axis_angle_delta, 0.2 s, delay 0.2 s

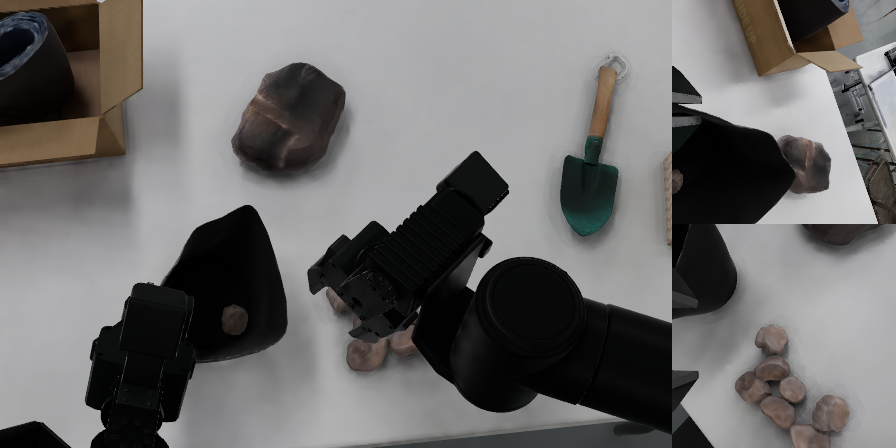R 433 22 144, 4 28 -96, -73 -65 -22, 47. L 434 197 152, 76 0 -65, -19 -95 -23, 9. Camera 217 37 1031, 31 -1 -95, -4 -100 0

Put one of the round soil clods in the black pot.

right position: 0.6 -4.7 -3.1; rotation: -0.57 -0.02 0.82 12.6; gripper: 4.9
left position: 0.0 0.0 0.0; rotation: 0.01 0.44 0.90 0.1; gripper: 0.0
